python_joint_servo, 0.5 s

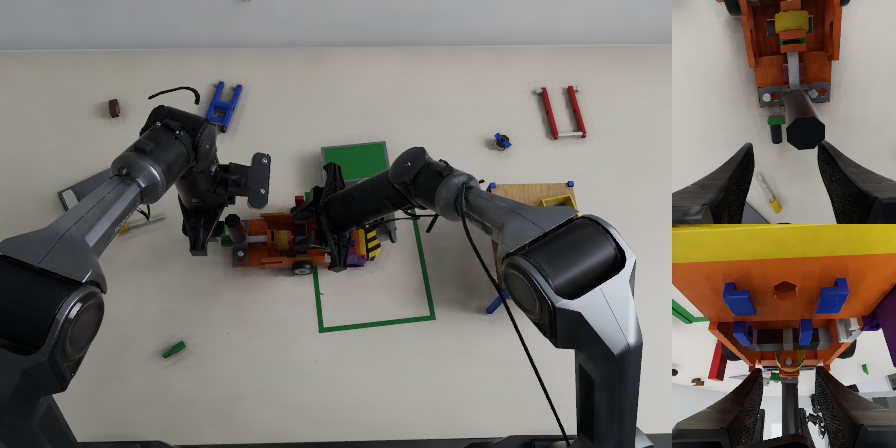R joints 29 126 -78 65 44 69, 345 46 57, -1 71 -70, -100 -2 -1, 44. L joints -20 115 -80 1 64 71, 353 176 90, 1 4 -100, -100 2 -1, 53. Camera 3 3 850, 41 -1 -91, -2 -100 0
right.servo_j([0.501, 2.200, -1.362, 1.138, 0.774, 1.211])
right.gripper.move(0.044)
left.servo_j([-0.342, 2.011, -1.396, 0.013, 1.110, 1.239])
left.gripper.move(0.053)

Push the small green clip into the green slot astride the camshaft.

right.servo_j([0.503, 2.166, -1.354, 1.128, 0.806, 1.045])
left.servo_j([-0.165, 1.851, -1.331, 0.028, 1.055, 1.228])
